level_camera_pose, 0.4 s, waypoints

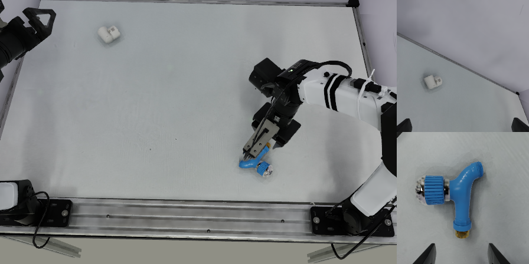R 186 816 365, -10 99 -14, -76 1 65, 48. L -370 620 578, 32 33 89, 77 -64 -4, 94. Camera 901, 0 90 43, 100 -1 0
R546704341490599486424501565048 L407655395532533589577436496094

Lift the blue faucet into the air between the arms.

R543714341487599489423497564048
